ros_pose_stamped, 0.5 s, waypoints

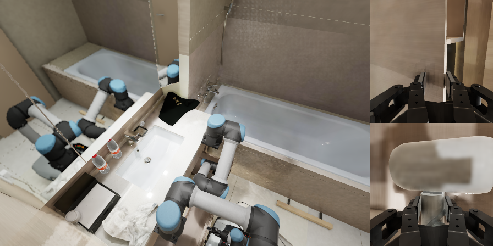R -73 -245 77, 29 -21 -93, -95 -1 -30, 33. L -222 169 239, 86 -1 -50, 50 -1 86, 29. Camera -164 482 1742, 29 -59 -75, -89 -45 0
right_pose: {position: {x: -0.0728, y: -0.2455, z: 0.0769}, orientation: {x: -0.686, y: 0.704, z: -0.181, w: 0.032}}
right_gripper: {position: 0.0329}
left_pose: {position: {x: -0.2221, y: 0.1685, z: 0.2394}, orientation: {x: 0.617, y: 0.609, z: 0.352, w: 0.352}}
left_gripper: {position: 0.0289}

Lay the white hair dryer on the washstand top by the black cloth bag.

right_pose: {position: {x: -0.0729, y: -0.2441, z: 0.0846}, orientation: {x: -0.687, y: 0.703, z: -0.181, w: 0.033}}
right_gripper: {position: 0.0000}
left_pose: {position: {x: -0.2219, y: 0.1685, z: 0.2393}, orientation: {x: 0.618, y: 0.609, z: 0.351, w: 0.352}}
left_gripper: {position: 0.0291}
